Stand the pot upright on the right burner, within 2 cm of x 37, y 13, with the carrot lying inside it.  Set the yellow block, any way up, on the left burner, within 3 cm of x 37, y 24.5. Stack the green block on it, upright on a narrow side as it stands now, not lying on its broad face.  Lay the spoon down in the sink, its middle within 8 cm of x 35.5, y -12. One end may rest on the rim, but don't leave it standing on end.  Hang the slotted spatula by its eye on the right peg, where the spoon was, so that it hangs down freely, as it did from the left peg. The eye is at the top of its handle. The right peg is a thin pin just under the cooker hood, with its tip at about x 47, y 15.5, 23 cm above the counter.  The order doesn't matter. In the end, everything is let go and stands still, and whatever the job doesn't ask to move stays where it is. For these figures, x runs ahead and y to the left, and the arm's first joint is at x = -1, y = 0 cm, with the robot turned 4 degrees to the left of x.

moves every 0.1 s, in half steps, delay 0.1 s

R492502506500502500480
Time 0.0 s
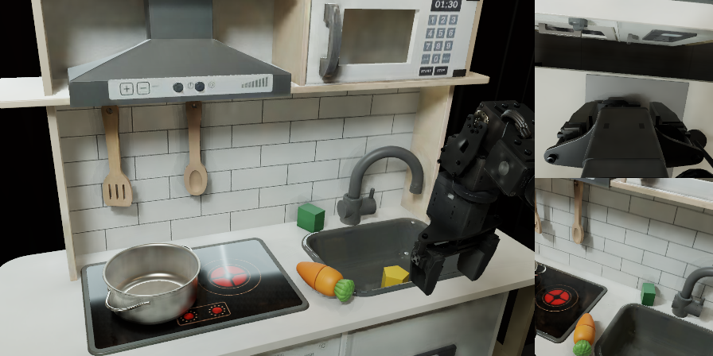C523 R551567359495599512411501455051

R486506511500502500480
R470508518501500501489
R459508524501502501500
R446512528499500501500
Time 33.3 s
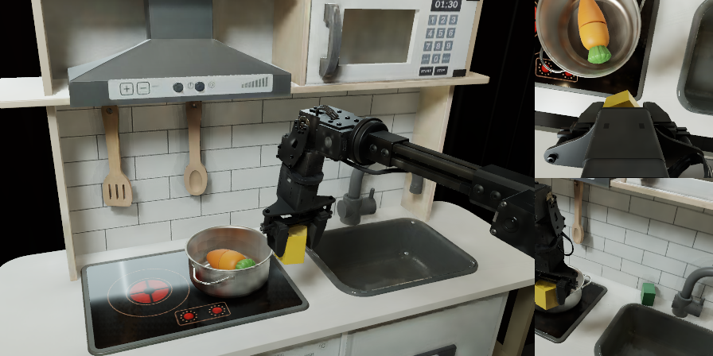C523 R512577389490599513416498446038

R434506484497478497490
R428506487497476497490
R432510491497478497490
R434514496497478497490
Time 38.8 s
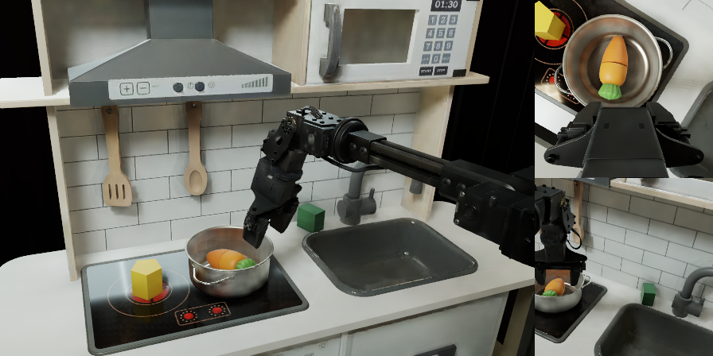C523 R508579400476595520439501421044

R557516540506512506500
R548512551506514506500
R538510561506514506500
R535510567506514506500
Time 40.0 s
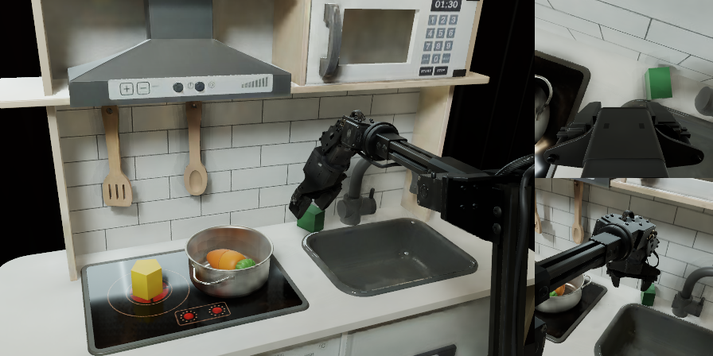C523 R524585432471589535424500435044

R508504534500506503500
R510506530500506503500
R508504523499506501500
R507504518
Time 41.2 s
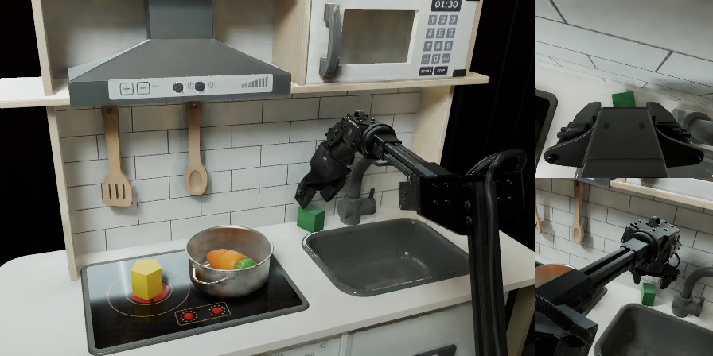C523 R527587444471588538420499440044

hold
hold
R500514500500498500500
R500530503
R499534504
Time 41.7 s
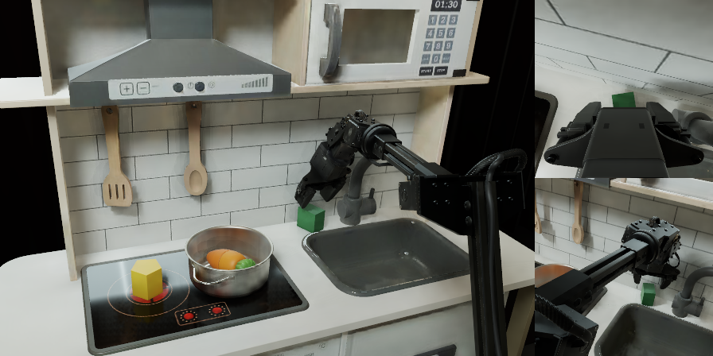C523 R527588444470587539420499441044

R500536503
R494532500500496497500
R487530499
R489520497499496499460
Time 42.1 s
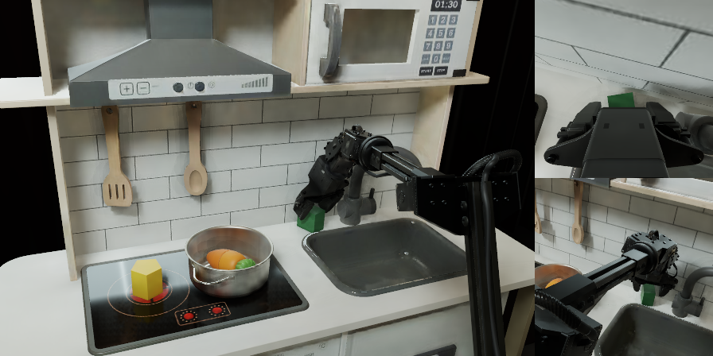C523 R527593445470587539419499441044

R493510499500496500460
R496504499501498499471
R499502499501498499475
R497502497501498499475
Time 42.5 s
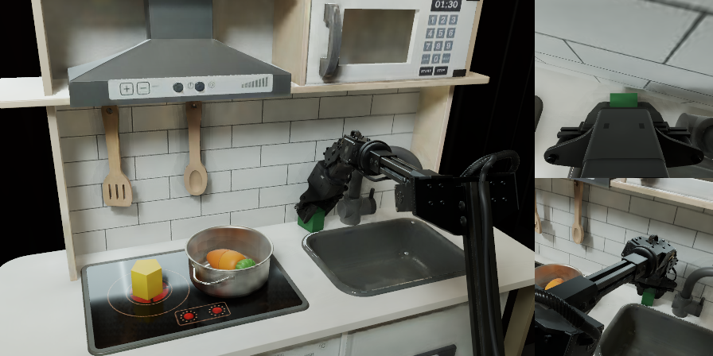C523 R527595445470587538420499441026

R499502499501498499475
R506476497501502499490
R516452496503504500490
R518450479500502500490
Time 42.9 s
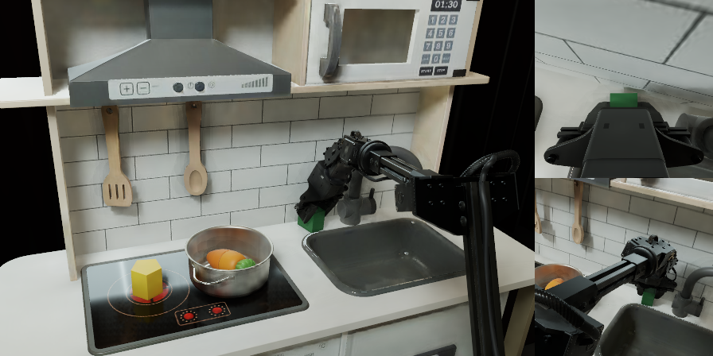C523 R527595445470588538420499440026

R517454466500498500490
R514456466
R517462472
R513472484
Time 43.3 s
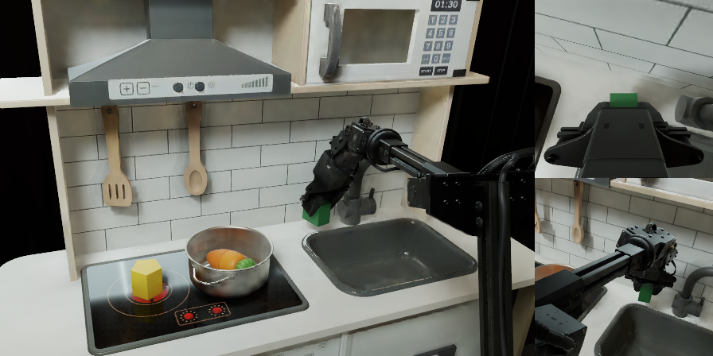C523 R528588439470588536420498440026

R506480494
R504490499
R504492499
R504490499
R503490497
R503492500
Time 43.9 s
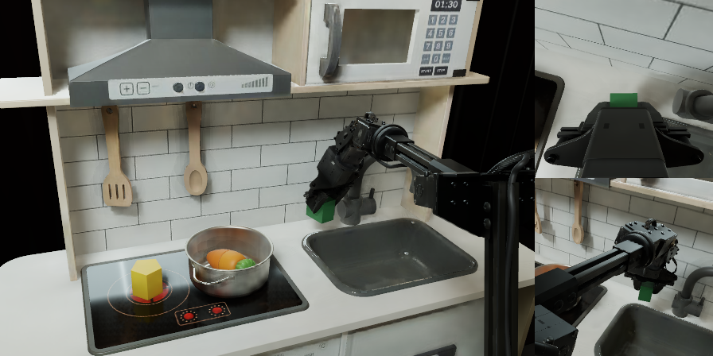C523 R529586438470588537420498440026

R503496500
hold
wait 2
R477490480503498500490
R455482463503494500490
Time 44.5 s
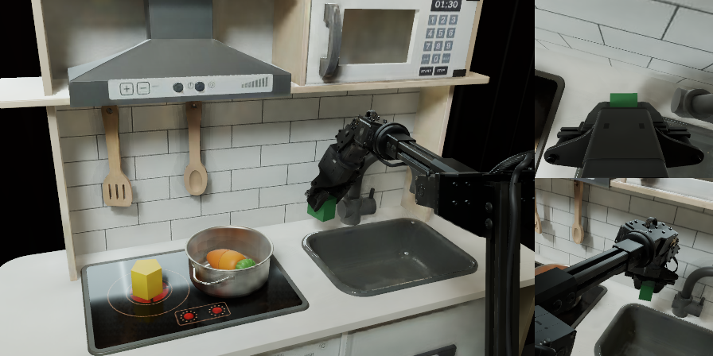C523 R530586437470588537420498440026

R466482474
R458482469503492500490
R455484458500492500490
R446480449501490499490
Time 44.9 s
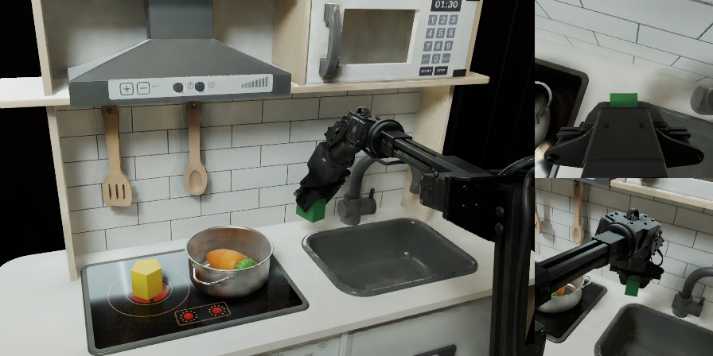C523 R522582430468588536423498436026

R439478448501488499490
R438478449500488500490
R441480452500488500490
R441480455501488499490
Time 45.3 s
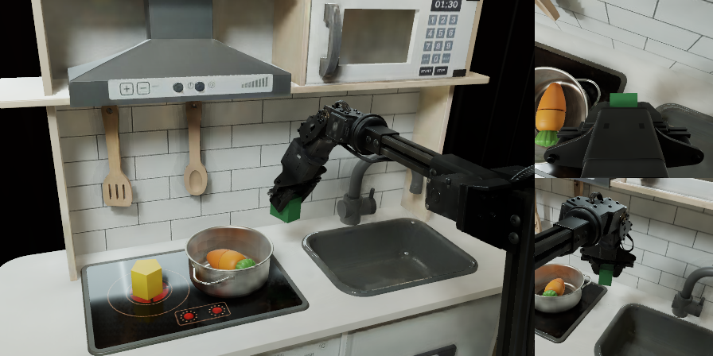C523 R511578420465587534428498431026

R436476459503490500490
R434474459503490500490
R429484460501488499490
R427488460500486500490
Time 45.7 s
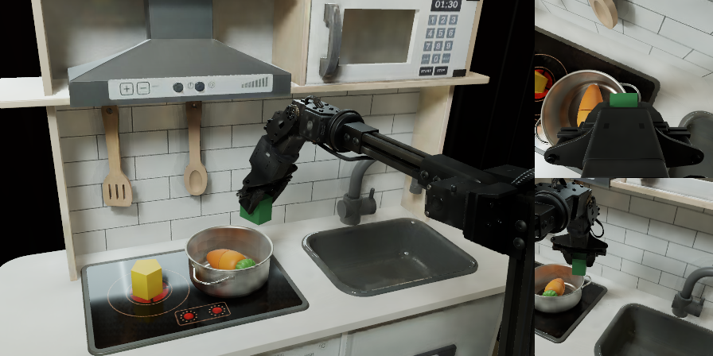C523 R502575413464588532432499427026

R428496462499486499490
R429496463499488499490
R428500462497490497490
R429498463499488499490
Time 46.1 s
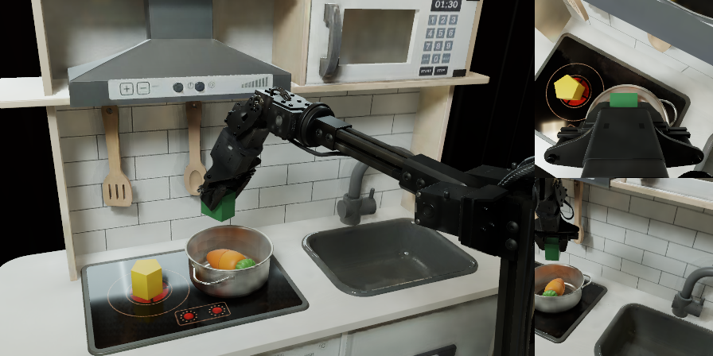C523 R489571406461587529438498422026

R427502463499486499490
R427508463500488497490
R429510463500488497490
R443534466497488497490
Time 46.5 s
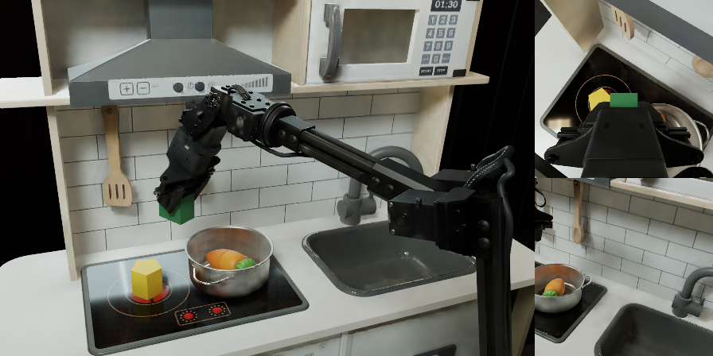C523 R476569400459587526444499417026

R458550474499488499490
R467552484499492499490
R480536489
R490530496
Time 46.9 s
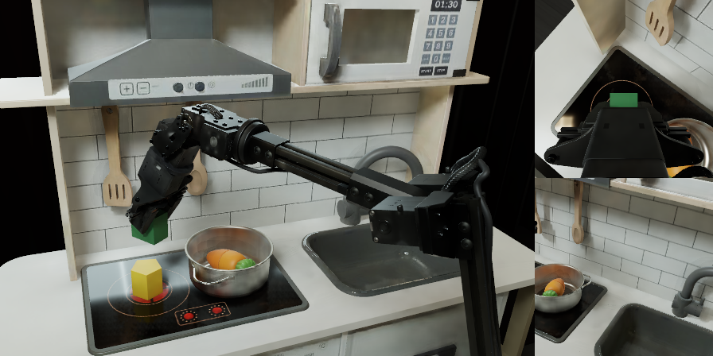C523 R469575396458588524449498414026

R496532501
R499534501500498500490
R497528503
R499522501
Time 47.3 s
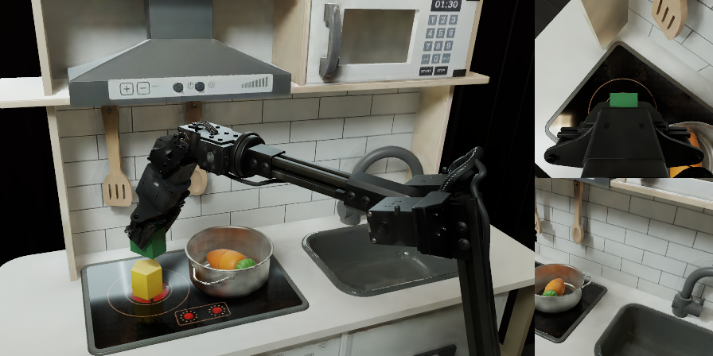C523 R469580396458588523450499413026

R496520499
R496520499
R496520499
R494518497
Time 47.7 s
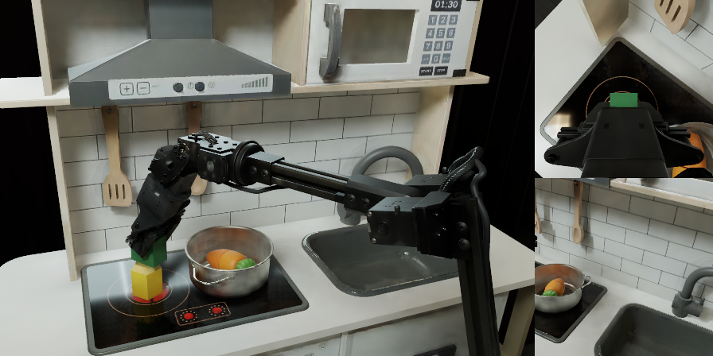C523 R469583396458588524450500413026

R494514497499498499521
R494508497500498500521
R493510499500500500517
R493508499
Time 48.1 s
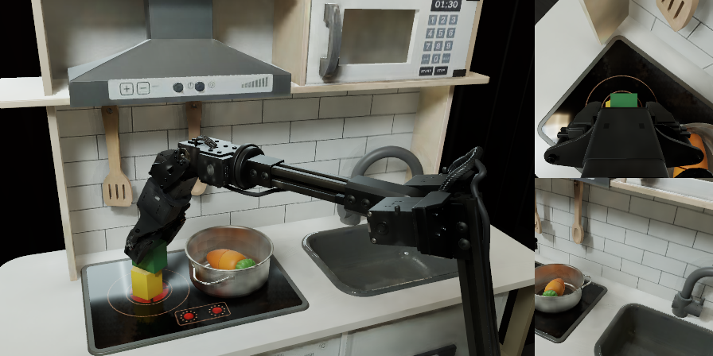C523 R469584396458588524451500413045

R496508499
R494508500
R497508500
R497506500
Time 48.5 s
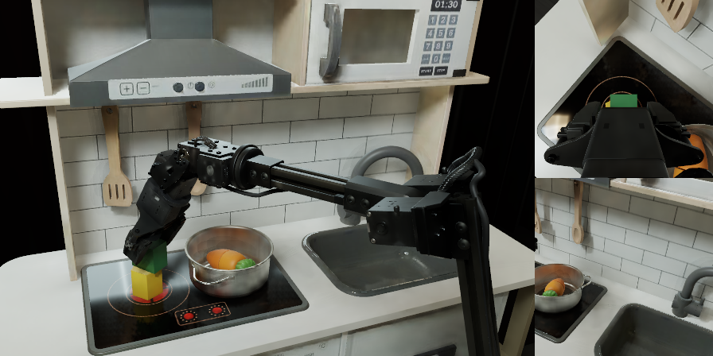C523 R469584396458587524451500413046

hold
hold
hold
hold
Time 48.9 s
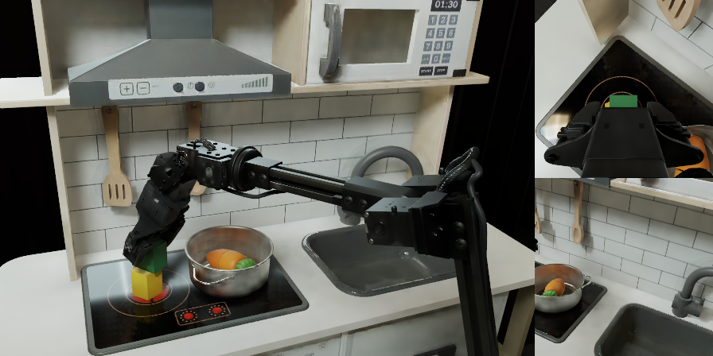C523 R469585396458588524451500413046

R504468499499502501500
R510434499501504504500
R513440507507508507500
R514452517513512513500
R518460524518518516491
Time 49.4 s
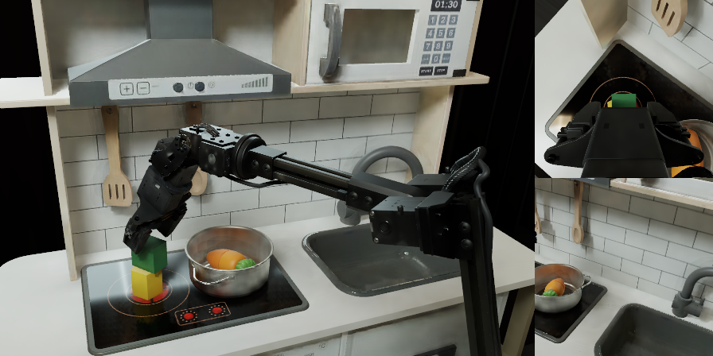C523 R469579396457587525448499414046

R520462528521522518491
R521466530521522518495
R521464533521524518500
R523466531523522517500
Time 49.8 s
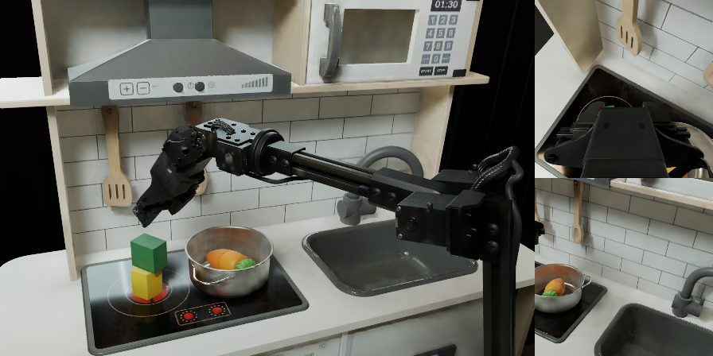C523 R472573402452576544436503424037

R523468531523522517500
R523472528518520516500
R521472527517518514500
R518476524517516514500
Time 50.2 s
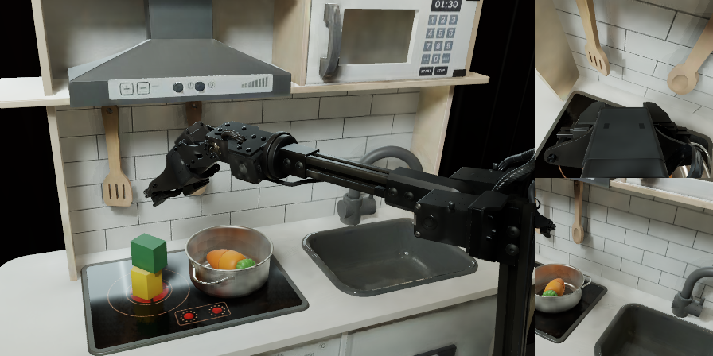C523 R475569408452563560424504435037

R518478524516514513500
R517482523514514511500
R517482523513514510500
R517484520511512509500
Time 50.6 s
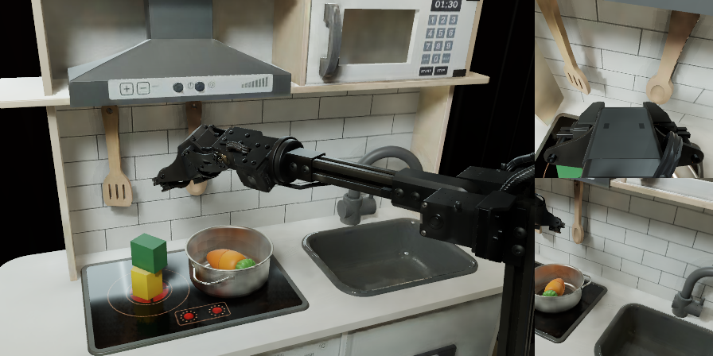C523 R477566413454553571417503444037

R514484517511512509500
R513492516510510507500
R510500516508510506500
R510498516508510506500
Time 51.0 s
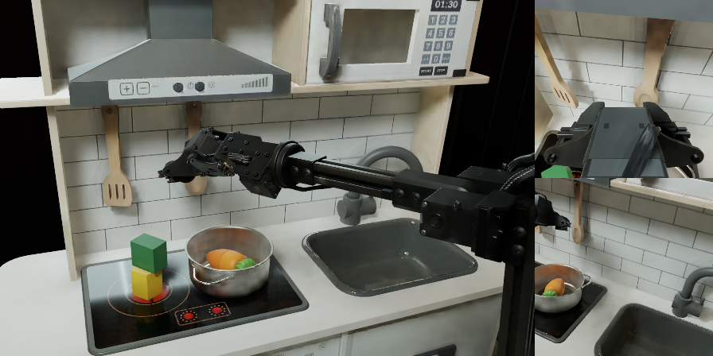C523 R479565416457545578413502451037

R510496516508508506500
R511492517508508506500
R511494517508510506500
R508498511506506503500
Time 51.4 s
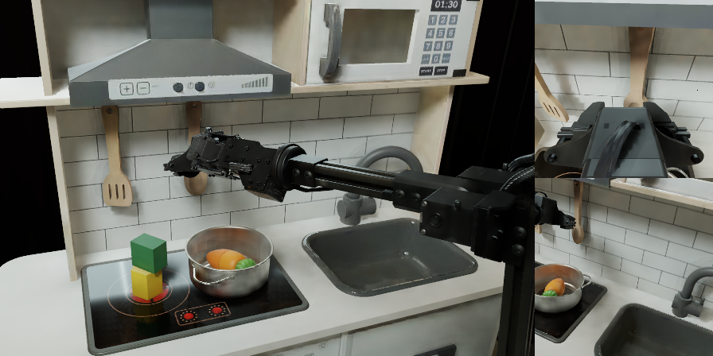C523 R481563419460536584409499458037

R506500508504504501500
R507498513507508504500
R508498511506506503500
R510504510503506500500
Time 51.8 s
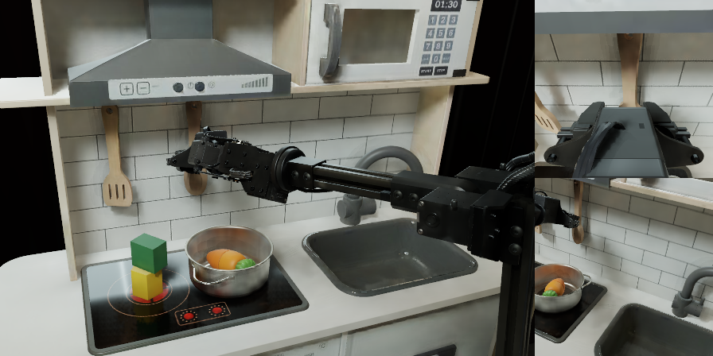C523 R482562421462533587408498460037

R510502510504508501500
R510502507
R507504504
R506502503
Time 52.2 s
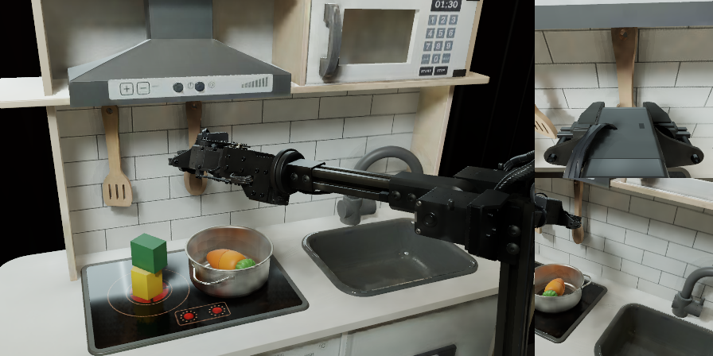C523 R482562422463530588407498462037

R506500503
R506500503
R506500503
R504500501
R503500503
